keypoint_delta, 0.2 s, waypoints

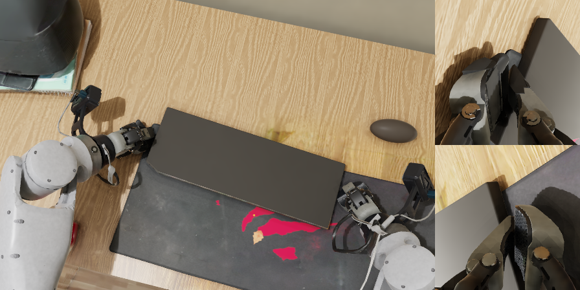R 254 857 163, -18 66 73, 54 68 -49, 0. L -140 859 274, 57 67 48, 69 -70 17, 0. Camera 873, 0 96 28, 100 0 0

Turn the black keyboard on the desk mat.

R492499502498500500498500501 L507500497504498498504498498
